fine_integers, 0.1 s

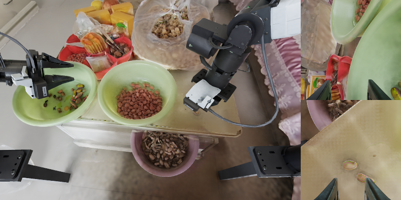R 159 -184 50, -15 13 -98, 68 73 -1, 30. L 238 214 108, 31 -87 -38, -46 21 -86, 40. Camera -68 -20 437, 53 -2 -85, -2 -100 1
15889,-18439,5022,-10776,-27462,-906,2986,23792,21398,10805,9020,-24310,17450,4027

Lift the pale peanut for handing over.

15876,-18454,5022,-10768,-27463,-896,2864,23526,21529,10717,8912,-23843,17770,4068
